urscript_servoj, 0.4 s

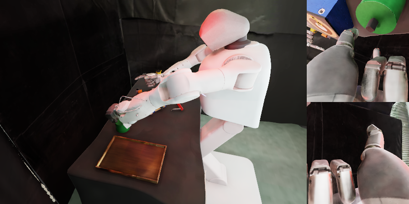R joints 67 -42 -3 81 -7 -30 22, 580 -84 181, 44 90 6, -81 37 45, 95, tips -59 -44 198, -61 -158 197, -24 -78 95, -3 -79 90, 15 -86 80. L joints 101 -41 -50 61 -44 -11 17, 594 259 117, 9 -49 -87, 98 17 0, 53, tips -51 66 198, -52 130 198, -26 77 97, -6 79 92, 12 85 81. Camera 159 968 784, 24 -78 -58, -95 -30 0
servoj([1.1738, -0.7306, -0.0520, 1.4079, -0.1277, -0.5192, 0.3902]) # right
rq_move(0) # right
set_thumb([-0.059, -0.044, 0.198]) # right
set_index([-0.061, -0.158, 0.197]) # right
set_middle([-0.024, -0.078, 0.095]) # right
set_ring([-0.003, -0.079, 0.090]) # right
set_little([0.015, -0.086, 0.080]) # right
servoj([1.7602, -0.7104, -0.8792, 1.0627, -0.7750, -0.1959, 0.2970]) # left
rq_move(113) # left
set_thumb([-0.051, 0.066, 0.198]) # left
set_index([-0.052, 0.130, 0.198]) # left
set_middle([-0.026, 0.077, 0.097]) # left
set_ring([-0.006, 0.079, 0.092]) # left
set_little([0.012, 0.085, 0.081]) # left

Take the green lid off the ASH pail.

servoj([1.7345, -0.6992, -0.8757, 1.0568, -0.7681, -0.2182, 0.2885]) # left
rq_move(144) # left
set_thumb([-0.049, 0.071, 0.197]) # left
set_index([-0.050, 0.124, 0.198]) # left
